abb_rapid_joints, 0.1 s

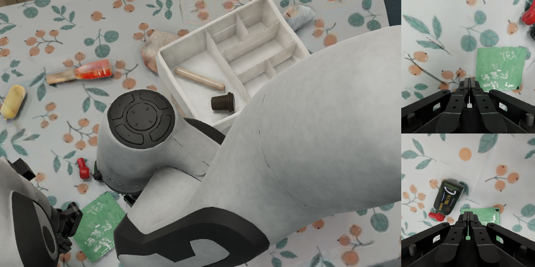R joints 22 15 16 -142 -7 169 73, 399 96 90, 14 17 -97, -94 -27 -19, 2. L joints 3 0 -9 -164 -18 161 -58, 337 214 62, -5 -10 -99, 41 -91 7, 1. Camera 118 39 876, 39 -11 -91, -26 -97 0
T_ROB_R: MoveAbsJ [22.3,15.2,16.5,-142.2,-7.2,169.4,72.8], vmax, fine, tool0;
T_ROB_R: g_MoveTo 1.6;
T_ROB_L: MoveAbsJ [3.2,0.2,-9.0,-164.3,-18.2,161.0,-57.5], vmax, fine, tool0;
T_ROB_L: g_MoveTo 1.4;

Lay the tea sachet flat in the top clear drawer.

T_ROB_R: MoveAbsJ [30.4,15.9,9.0,-143.6,-8.0,173.4,71.5], vmax, fine, tool0;
T_ROB_R: g_MoveTo 0.1;
T_ROB_L: g_MoveTo 0.0;
